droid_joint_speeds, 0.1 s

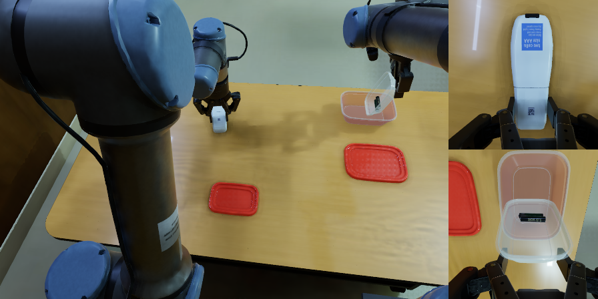R joints -75 -109 -97 -66 80 -76, 605 -340 126, 0 -19 -98, 100 -1 0, 67. L joints -92 -112 -111 -46 90 -14, 541 157 26, 0 1 -100, 20 -98 0, 44. Camera -105 2 760, 58 13 -81, 14 -99 -7

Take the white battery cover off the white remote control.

[0.41, -0.09, 0.11, -0.44, -0.66, 0.54, 0.69, 0.00, 0.16, 0.08, -0.24, 0.00, 0.00, 0.96]
